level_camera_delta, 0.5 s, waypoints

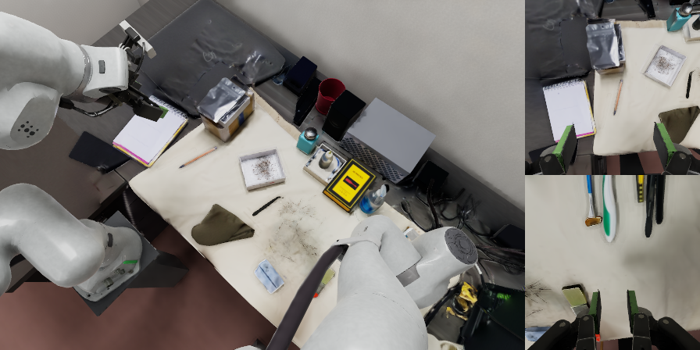R 299 897 14, -15 98 -14, 63 -1 -78, 33. L -247 603 388, 30 90 32, 72 1 -70, 87. Camera 987, 0 94 33, 100 0 0

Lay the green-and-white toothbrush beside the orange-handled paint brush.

R528510527500498502501 L500500500500500500501
